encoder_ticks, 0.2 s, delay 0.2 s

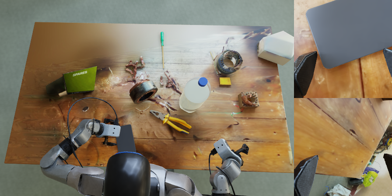R joints 47 -47 -37 -45 -22 52 48, 122 -406 103, 44 -48 -76, 47 -60 64, 82. L joints -25 71 -39 -23 -15 22 -60, 190 115 14, -7 -55 -83, -99 11 1, 82. Camera 66 -45 1017, 29 2 -96, 3 -100 -1
2581,1509,1632,1532,1795,2642,2590,82,1766,2861,1603,1784,1874,2296,1365,82

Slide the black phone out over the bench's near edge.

2611,1530,1651,1524,1766,2623,2547,82,1768,2844,1601,1773,1870,2304,1379,82
